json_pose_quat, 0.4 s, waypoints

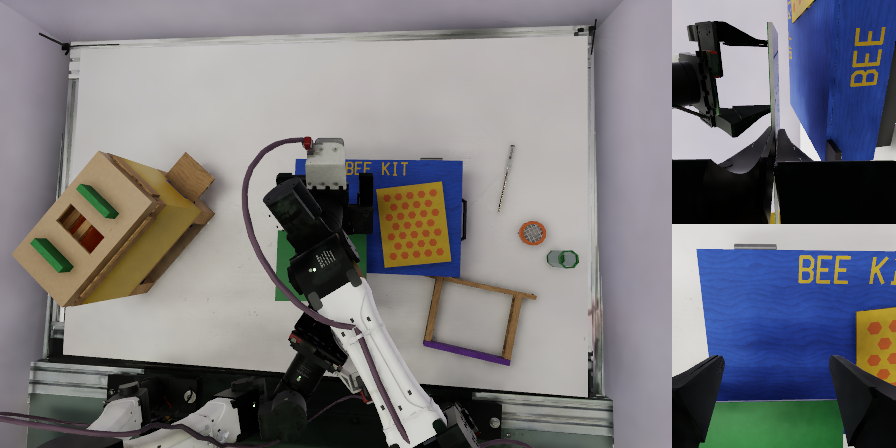R 399 -81 148, 56 5 -82, 1 -100 -5, 90. L 231 -73 146, 87 -46 -15, -15 3 -99, 3. Camera 327 -194 896, 5 13 -99, 4 -99 -13
{"right": {"position": [0.399, -0.081, 0.148], "rotation": [0.025, -0.955, 0.000, -0.295], "gripper": 0.090}, "left": {"position": [0.231, -0.073, 0.146], "rotation": [0.325, -0.406, 0.639, -0.567], "gripper": 0.003}}

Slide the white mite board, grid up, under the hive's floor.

{"right": {"position": [0.404, -0.137, 0.182], "rotation": [0.024, -0.956, -0.005, -0.292], "gripper": 0.086}, "left": {"position": [0.228, -0.034, 0.185], "rotation": [0.219, -0.481, 0.615, -0.586], "gripper": 0.000}}
